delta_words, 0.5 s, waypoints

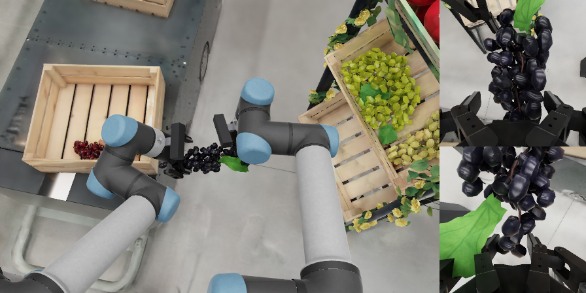R 49 1028 365, -14 97 -20, -26 16 95, 39. L -90 1016 358, 51 86 8, -1 10 -100, 85. Camera 1788, 0 93 36, 100 0 0

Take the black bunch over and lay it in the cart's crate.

R left 4 up 7 cw 1 tipleft 1 close 37 L right 4 down 11 near 1 tipaway 0 open 1
